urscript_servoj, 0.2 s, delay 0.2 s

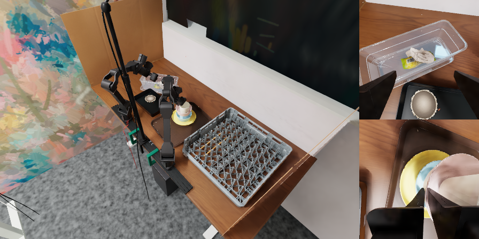R joints 50 126 109 -69 21 40, 334 51 112, 33 -18 -93, 12 -97 23, 3. L joints 23 72 55 -32 8 9, 328 361 195, 66 13 -74, 19 -98 0, 86. Camera -325 -743 1100, 43 51 -75, 76 -65 0
servoj([0.8698, 2.1971, 1.9064, -1.1971, 0.3750, 0.7001]) # right
rq_move(248) # right
servoj([0.3938, 1.2516, 0.9562, -0.5561, 0.1370, 0.1549]) # left
rq_move(1) # left

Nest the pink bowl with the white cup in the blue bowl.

servoj([0.8587, 2.2145, 1.8503, -1.1240, 0.3670, 0.6993]) # right
rq_move(255) # right
rq_move(0) # left
